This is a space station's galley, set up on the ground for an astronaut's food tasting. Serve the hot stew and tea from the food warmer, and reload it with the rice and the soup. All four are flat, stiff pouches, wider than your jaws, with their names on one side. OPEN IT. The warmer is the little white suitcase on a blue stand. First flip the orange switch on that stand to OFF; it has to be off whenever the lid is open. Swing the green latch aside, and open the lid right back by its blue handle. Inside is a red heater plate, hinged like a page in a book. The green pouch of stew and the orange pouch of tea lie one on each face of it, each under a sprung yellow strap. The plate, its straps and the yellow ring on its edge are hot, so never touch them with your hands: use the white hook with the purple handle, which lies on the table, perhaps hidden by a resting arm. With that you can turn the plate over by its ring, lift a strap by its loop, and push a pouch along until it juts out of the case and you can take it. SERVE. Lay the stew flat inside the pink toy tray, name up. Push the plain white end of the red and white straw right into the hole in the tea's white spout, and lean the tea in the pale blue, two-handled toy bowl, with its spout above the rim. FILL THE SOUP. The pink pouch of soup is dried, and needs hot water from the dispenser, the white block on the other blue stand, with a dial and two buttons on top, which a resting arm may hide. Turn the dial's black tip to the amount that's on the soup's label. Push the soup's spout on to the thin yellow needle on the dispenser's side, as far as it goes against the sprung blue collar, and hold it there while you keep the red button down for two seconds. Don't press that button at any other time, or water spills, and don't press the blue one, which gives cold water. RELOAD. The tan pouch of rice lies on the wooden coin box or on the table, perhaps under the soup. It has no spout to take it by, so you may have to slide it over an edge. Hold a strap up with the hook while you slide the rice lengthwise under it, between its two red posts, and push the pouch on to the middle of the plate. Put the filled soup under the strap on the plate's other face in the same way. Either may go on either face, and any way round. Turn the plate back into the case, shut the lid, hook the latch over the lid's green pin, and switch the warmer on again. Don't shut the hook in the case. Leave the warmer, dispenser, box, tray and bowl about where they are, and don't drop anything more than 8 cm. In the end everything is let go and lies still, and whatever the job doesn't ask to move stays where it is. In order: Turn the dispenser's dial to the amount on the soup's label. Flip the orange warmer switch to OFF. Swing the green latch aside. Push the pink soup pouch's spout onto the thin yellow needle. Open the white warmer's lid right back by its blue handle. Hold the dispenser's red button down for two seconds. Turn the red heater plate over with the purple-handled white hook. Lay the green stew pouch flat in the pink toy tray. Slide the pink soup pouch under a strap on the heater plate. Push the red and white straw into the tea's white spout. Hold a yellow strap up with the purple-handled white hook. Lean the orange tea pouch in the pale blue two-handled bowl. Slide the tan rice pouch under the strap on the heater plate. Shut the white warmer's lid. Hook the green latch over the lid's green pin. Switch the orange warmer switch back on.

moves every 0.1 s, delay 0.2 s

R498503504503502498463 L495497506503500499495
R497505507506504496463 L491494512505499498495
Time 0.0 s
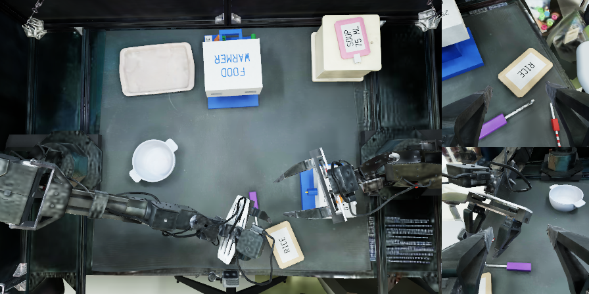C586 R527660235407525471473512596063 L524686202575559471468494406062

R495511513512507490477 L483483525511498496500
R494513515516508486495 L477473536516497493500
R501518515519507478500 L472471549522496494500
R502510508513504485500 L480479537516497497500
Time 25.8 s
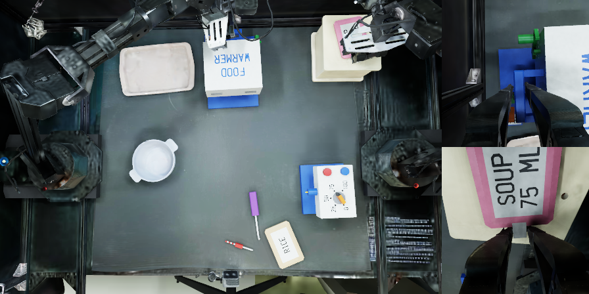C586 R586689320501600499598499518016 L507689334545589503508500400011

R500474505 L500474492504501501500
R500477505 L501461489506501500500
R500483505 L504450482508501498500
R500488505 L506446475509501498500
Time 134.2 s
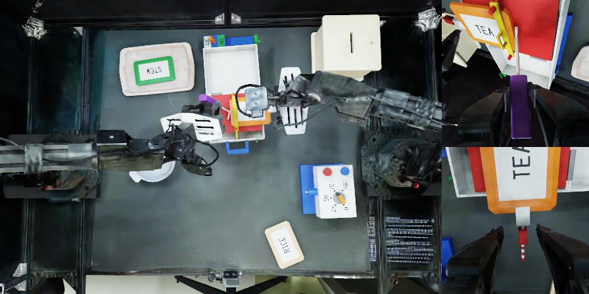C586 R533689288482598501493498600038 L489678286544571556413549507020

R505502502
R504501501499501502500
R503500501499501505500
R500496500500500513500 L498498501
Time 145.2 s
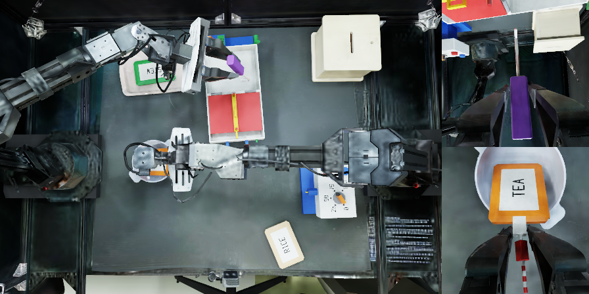C586 R463698256459591497497502600015 L506664309585552490510503599020

R501505502
R501505501
R501505501
R501505501
R501504501
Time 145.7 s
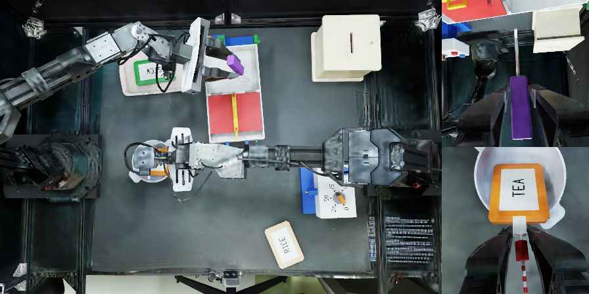C586 R463699256459591497497502600015 L506664309585552490510503599020

R501504501
R501504501
R501503500
R501503500
R500503500
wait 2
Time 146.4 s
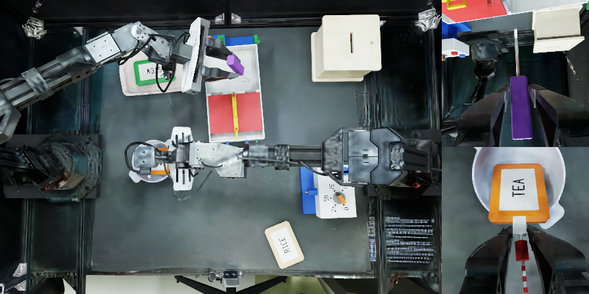C586 R463699256460591497497502600015 L506664309585552490510503599020

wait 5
R500501500500500500520
R500502500500500500520
R500500500500500500515
R500495500
R500495500
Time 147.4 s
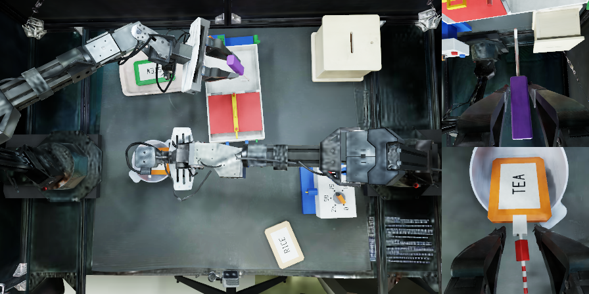C586 R463701256461592497497502600033 L506664309585552490510503599020

R500495500
R499494500
R500495500
R500495500
R501493500
R501489500
R504483500
R506477500
R508467500
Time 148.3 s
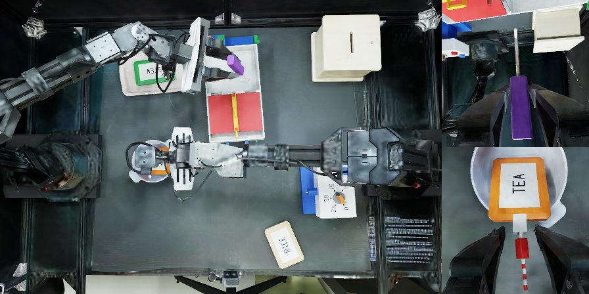C586 R464700256461592497497502600034 L506664309585552490510503599020

R509461500
R514460497502496500500
R517461494503492499500
R528476483506481497506
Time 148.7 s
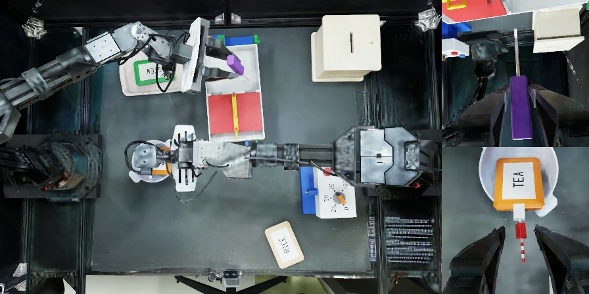C586 R467690256461592497496501600034 L506664309585552490510503599020

R537490474509473495506
R547506461511463493500 L501503490
R553517453512456491500 L501505482
R557523452512453491500 L502508465
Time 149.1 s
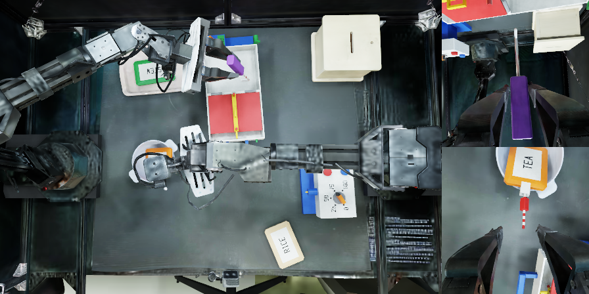C586 R477682253465594496472494596039 L506664309585552490510503599020

R558524452512452491500 L503508450
R558525454511452491500 L502505453
R558525454510452491500 L501504461
R559527455510452491500 L499501479
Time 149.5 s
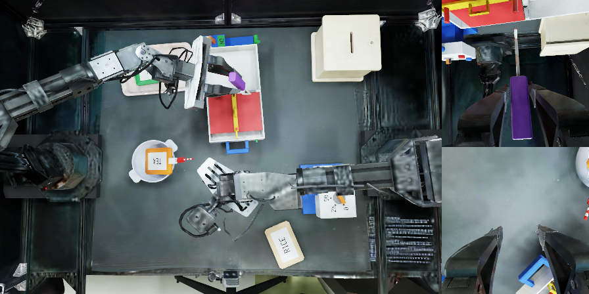C586 R495688238479597494422487561039 L507668299585553491509503600020

R560527455509451491500 L498499490
R557528458508453491500 L498498494
R555529460507455491500 L498497495
R544528469506465492500 L498497496
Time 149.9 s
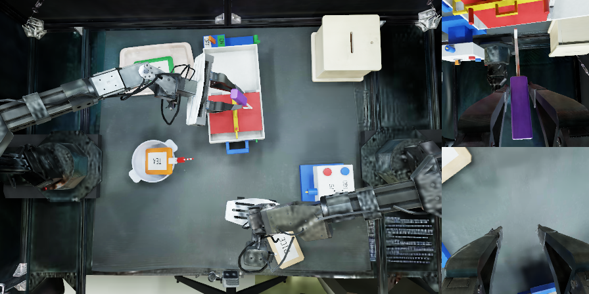C586 R515696222491600496400491504039 L507669292585552490509503600020

R535526476505473493500 L498497496
R522521487503484495500 L499498497
R513518494502492496500 L499499497
R509515499502497497500 L500500497
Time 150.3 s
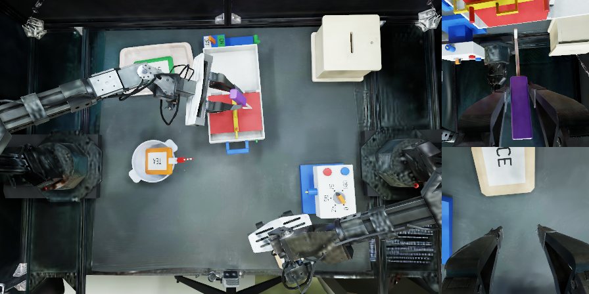C586 R528703212498600500407498463039 L507668292585552490509503600020

R508514499502498497500 L500500498
R507512499502498496500
R507511498502499496500
R507511498501499496500
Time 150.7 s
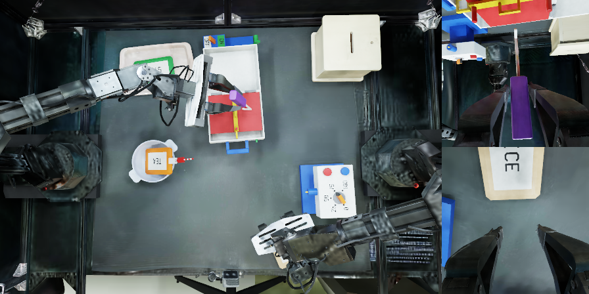C586 R529704211498600500408498460039 L507668291585552490510503599020

R506511498501498496500
R505508498501499497500
R503505499
R502502499
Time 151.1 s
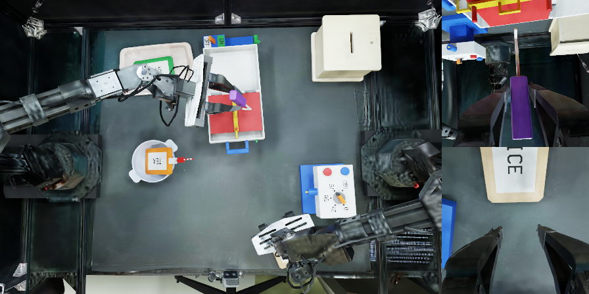C586 R530706211500600501409500459039 L507668291585552490510503599020

hold
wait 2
R499508500500501501500
R499516499499501501500
R500520499
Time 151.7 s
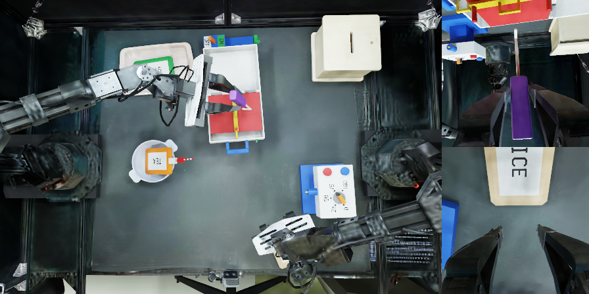C586 R531707211501600501409502459039 L507668291585552490510503599020

R502520499499502500500
R501516500
R501513500
R502507500
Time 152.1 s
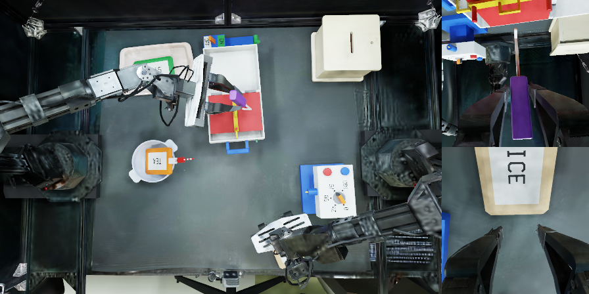C586 R530713210500600500409500460039 L507668291585552490510503599020

R502504501
R503502497
R505502494
R506501488500497500500
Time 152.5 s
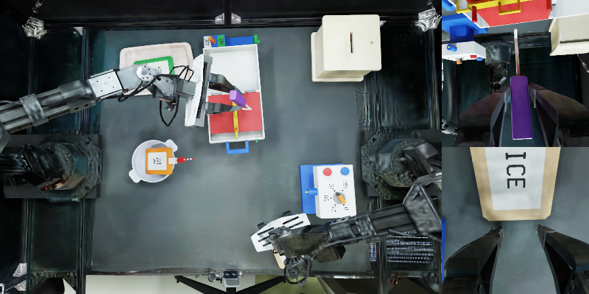C586 R530715210500600500408500460039 L507668291585552490510503599020

R505500484500494500500
R505500481500492500500
R502499479500492501500
R502498479500492501500
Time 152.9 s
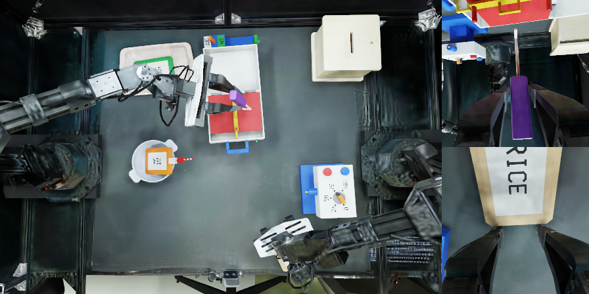C586 R533716206501600500410501457039 L507668291585552490510503599020

R503498479500492501500
R503497481500493501500
R503497481500493501500
R503498484500494501500
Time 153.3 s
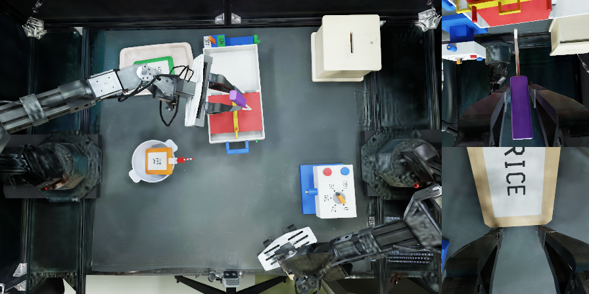C586 R534716199501600500414501449039 L507668291585552490510503599020

R502498485499495501500
R501498488499497501500
R501498490499498501500
R500498493
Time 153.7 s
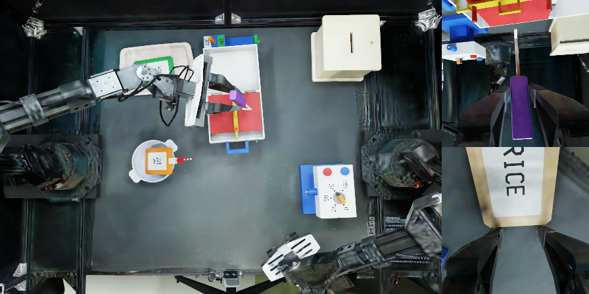C586 R536716194501600501418501443039 L507668291585552490510503599020

R498497496
R498497498
R497498498
R497498498
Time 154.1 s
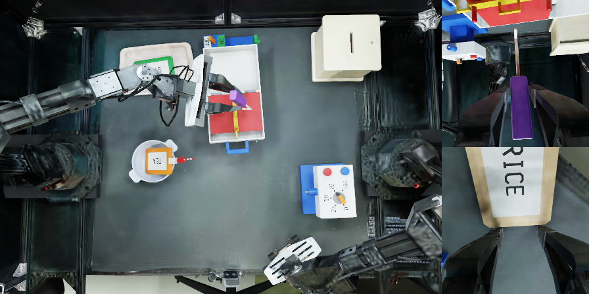C586 R537716192501600500419501442039 L507668291585552490510503599020

R497498498
R498498499
R499498499
hold
R499496501
R498493501
R498483501501501501500
R497473501502502502500
R498467498507508504500
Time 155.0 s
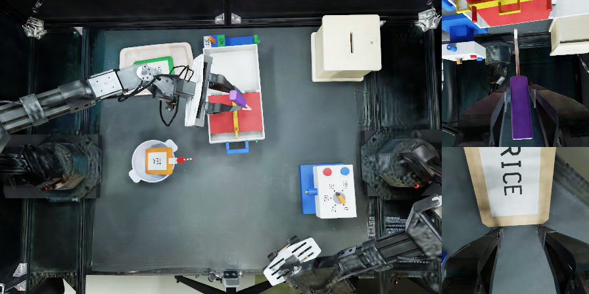C586 R537715192501600501419501442039 L507668291585552490510503599020

R500466494512514506500
R504473488518520512500
R505480485522525517500
R507489482523526523500
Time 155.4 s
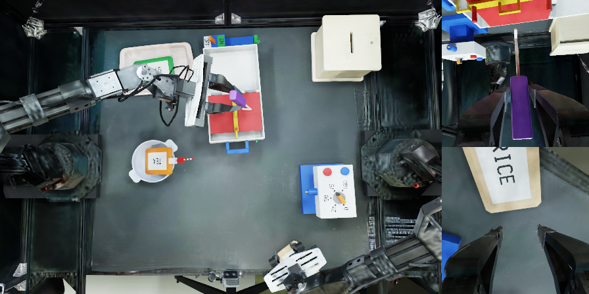C586 R536706191497599512411502455039 L507668291585552490510503599020

R507493482523526527500
R506494482521524533500
R504494482518522537500
R504494481514519541500
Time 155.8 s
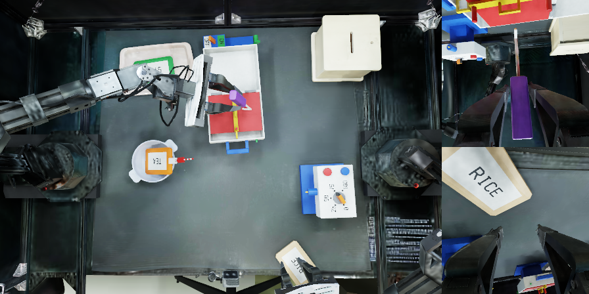C586 R539702185478588542403482487039 L507668291585552490510503599020

R504493481511517543500
R504493480506514546500
R505493479503511547500
R506494477501507546500
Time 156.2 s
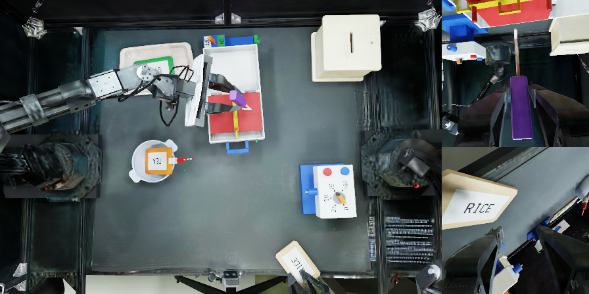C586 R543700178453562563423436505039 L507668291585552490510503599020

R507496475499505544500
R508500469499502534500
R510503465499501525500
R510510469499500515500
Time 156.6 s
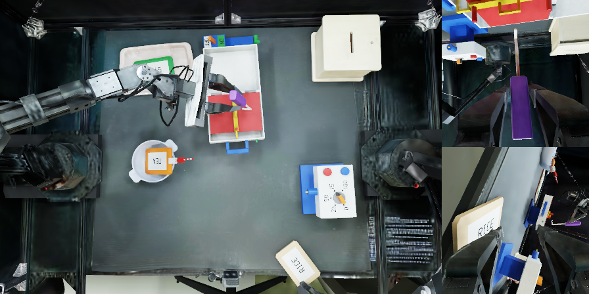C586 R547701170434532568467406512039 L507668291585552490510503599020

R510515474500500509500
R506519485500500505500
R504520493500499504500
R501514498499499503500
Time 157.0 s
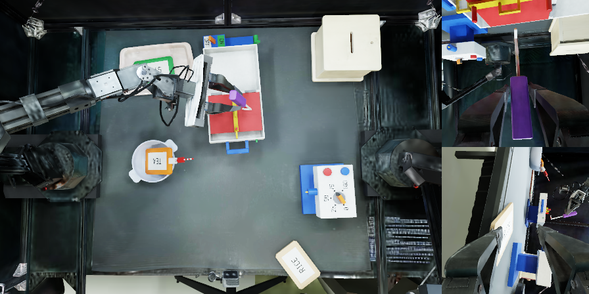C586 R551707160431521569482402512039 L507668291585552490510503599020

R500509499499500503500
R500502498498499503500
R500499498499499503500
R500496498
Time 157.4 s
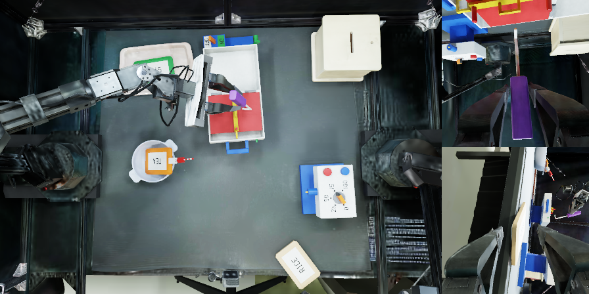C586 R552713160430521569483402512039 L507668291585552490510503599020

R500495499
R500495499
R500495499
R500495499
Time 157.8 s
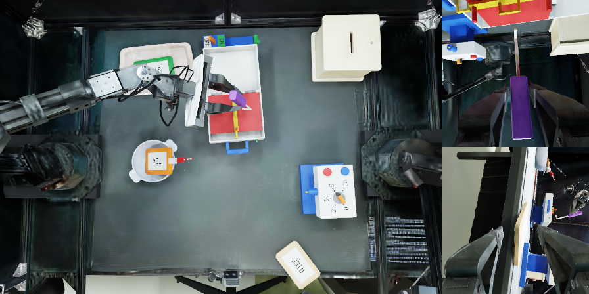C586 R552714159430521568483402512039 L507668291585552490510503599020

R500495499
R500496500
R499497500
R499498500
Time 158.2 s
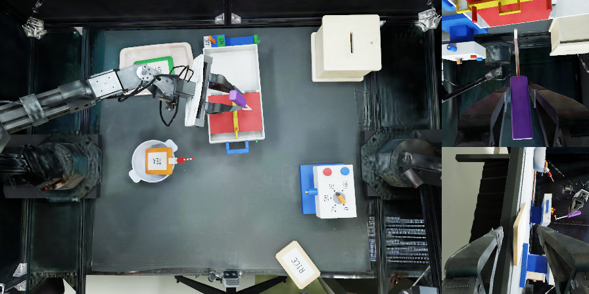C586 R552713159429519568485402512039 L507668291585552490510503599020

R499498500
R499498500
R499498499
R500498499
R500498499
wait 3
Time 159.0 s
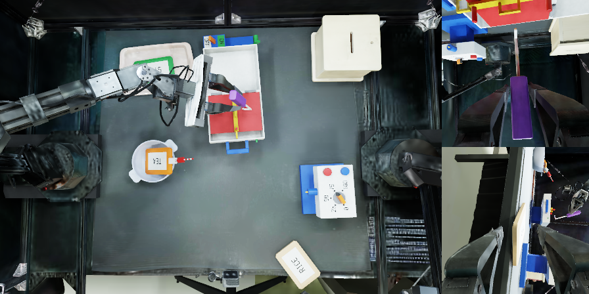C586 R552713159429519568485402512039 L507668291585552490510503599020

hold
R502504507503500503495
R505508514506500506495
R503508520509500508500
R501508523511499509500
R499508520510499506500
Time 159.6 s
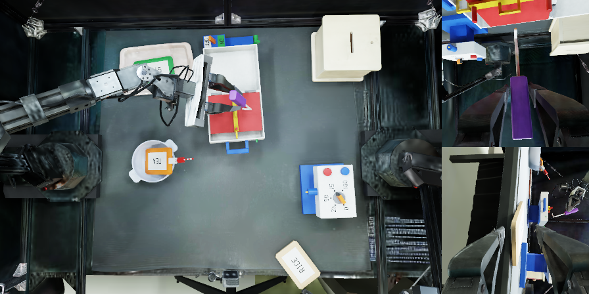C586 R553713162429514569490401510035 L507668291585552490510503599020

R497509518508500504500
R497510513506501502500
R498509509504501501500
R498510508504501500500
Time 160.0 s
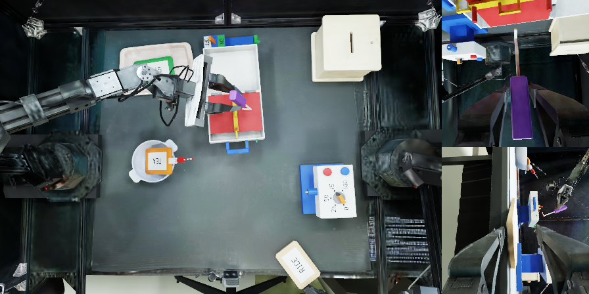C586 R553713166427504568498400503035 L507668291585552490510503599020

R498510508503501499500
R499510507503501499500
R499509507503501500500
R499508506
R499504503
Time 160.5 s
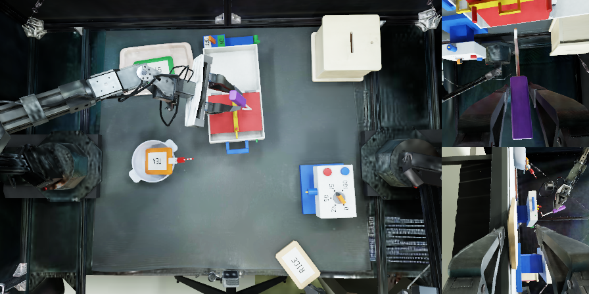C586 R553714167427502568498400502035 L507668291585552490510503599020

R500502502
hold
hold
hold
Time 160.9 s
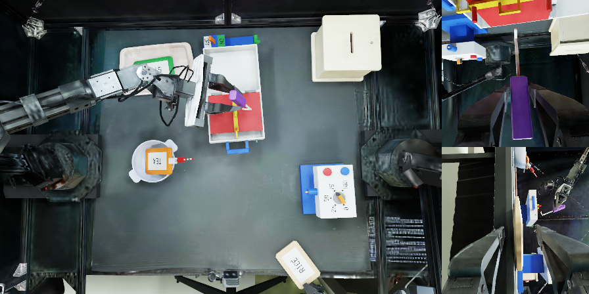C586 R552715168427501569498400500035 L507668291585552490510503599020

hold
R500500499500500500465
R500500499500500500465
R500500500500500499480
R499499500500500499491
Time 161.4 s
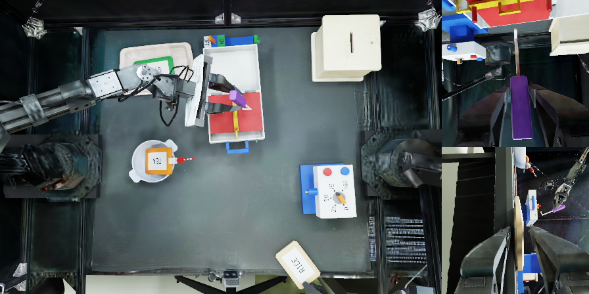C586 R552715168427501569499400500015 L507668291585552490510503599020

R500500500500500499492
R500500500500500499492
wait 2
R500497500
R500494500
R499485501
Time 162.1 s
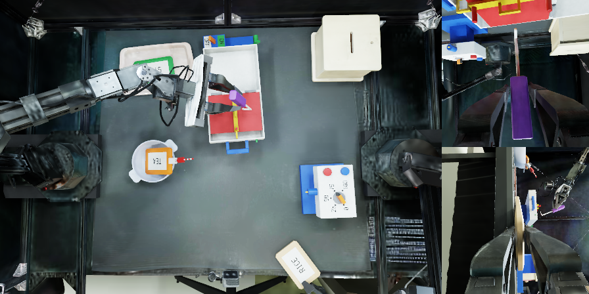C586 R552715168427501569498400499010 L507668291585552490510503599020

R497476503
R494467507
R492463508
R493467506
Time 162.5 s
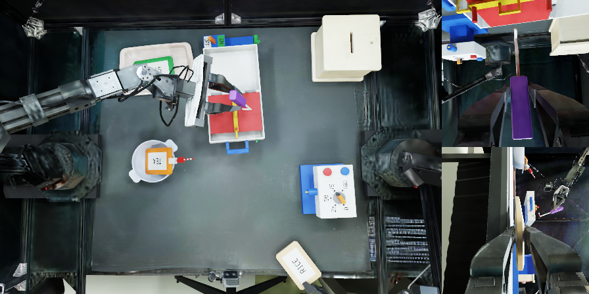C586 R552712169427501568497400499010 L507668291585552490510503599020

R495474504
R497483501
R498489499
R499492499
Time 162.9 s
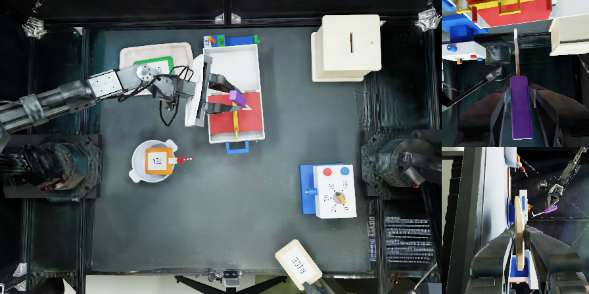C586 R550704172428501569497400499010 L507668291585552490510503599020

R499493498
R499493498
R499493498
R499494498
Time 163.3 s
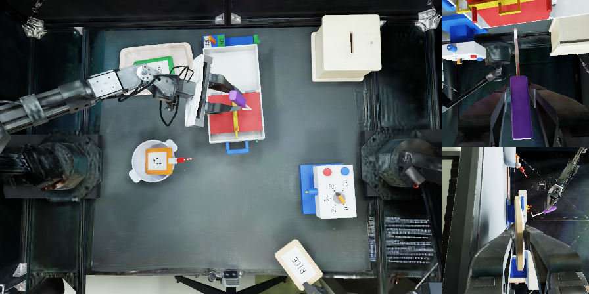C586 R550703172428501569497400499010 L507668291585552490510503599020

R500497499
hold
hold
hold
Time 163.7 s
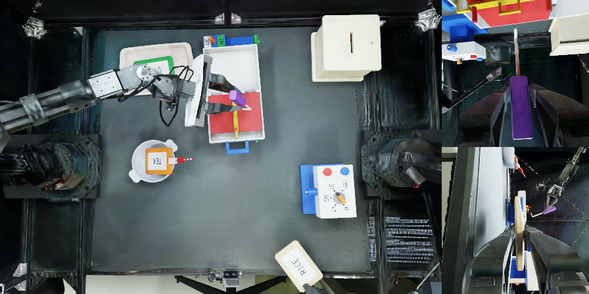C586 R550701171427502569497400500009 L507668291585552490510503599020

hold
R498494502500498499492
R495489505500497496492
R490479510498493491492
R486472516498490487492
R483466522497486484492
R483465526497483482492
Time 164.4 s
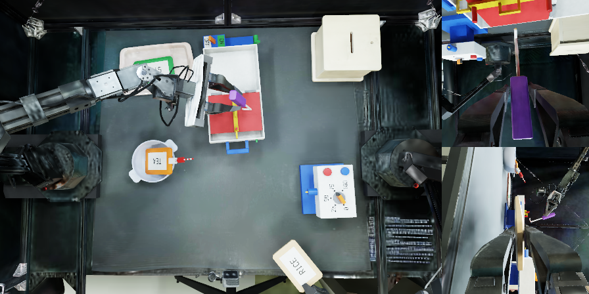C586 R548696174424507564490400500009 L507668291585552490510503599020

R485468528495481483492
R487471529494480483492
R489474530494479485492
R489475530493479487492
